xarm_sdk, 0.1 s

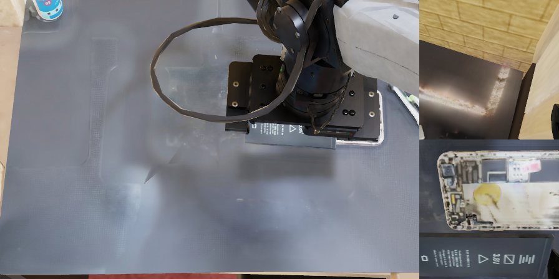R 248 -172 53, 2 3 -100, -38 -93 -3, 96. L 274 279 292, 81 1 -59, 3 -100 2, 98. Camera 32 -5 700, 33 -12 -94, -32 -95 1
right.set_servo_cartesian([248.3, -171.6, 52.7, -178.2, -0.5, -22.2])
right.set_gripper_position(827)
left.set_servo_cartesian([273.5, 279.5, 292.3, 177.7, -54.1, 3.4])
left.set_gripper_position(850)

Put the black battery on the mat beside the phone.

right.set_servo_cartesian([248.5, -111.3, 74.1, -177.9, -1.0, -32.0])
right.set_gripper_position(767)
left.set_servo_cartesian([273.6, 279.5, 292.5, 177.7, -54.2, 3.4])
